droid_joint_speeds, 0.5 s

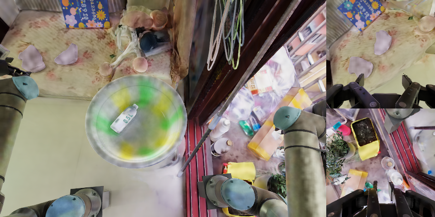R joints -114 -67 -120 -83 90 9, 245 -597 641, 1 0 -100, 52 85 0, 26. L joints 100 -90 104 -140 -97 -128, 589 549 727, 59 -2 -81, -56 -73 -39, 83. Camera 81 4 1362, 39 -9 -92, -9 -99 5

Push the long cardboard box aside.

[-0.24, -0.68, -0.01, 0.68, 0.00, -0.91, 0.86, 0.00, 0.00, 0.00, 0.00, 0.00, 0.00, 0.05]
